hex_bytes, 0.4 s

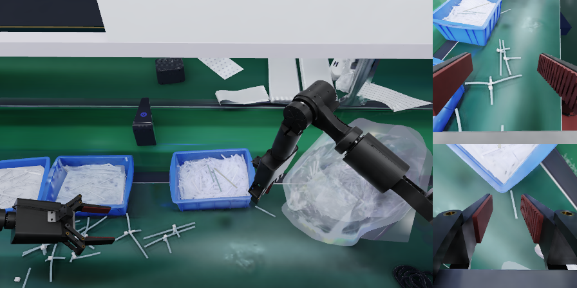R 118 867 525, -11 99 11, 70 0 71, 37. L -272 831 414, 79 57 23, 29 0 -96, 79. Camera 973, 0 78 63, 100 1 0

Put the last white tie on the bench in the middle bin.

7128CA9AA84575759188A8008008008008008000D5
